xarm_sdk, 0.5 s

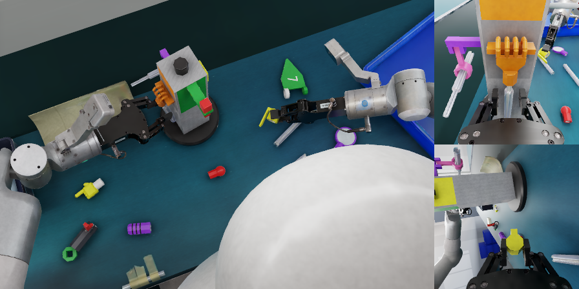R 341 -154 79, 31 89 -34, -11 -32 -94, 21. L 422 69 134, 15 -96 -23, -99 -15 0, 29. Camera 86 84 1034, 25 -10 -96, -37 -93 0
right.set_servo_cartesian([341.2, -154.5, 78.9, -109.6, -0.2, -18.9])
right.set_gripper_position(262)
left.set_servo_cartesian([421.7, 68.6, 134.2, 179.9, -76.9, -81.0])
left.set_gripper_position(351)

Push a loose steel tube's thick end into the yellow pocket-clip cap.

right.set_servo_cartesian([341.1, -154.4, 78.8, -109.6, -0.3, -19.0])
right.set_gripper_position(0)
left.set_servo_cartesian([401.3, 104.8, 140.7, 180.3, -75.3, -81.8])
left.set_gripper_position(358)
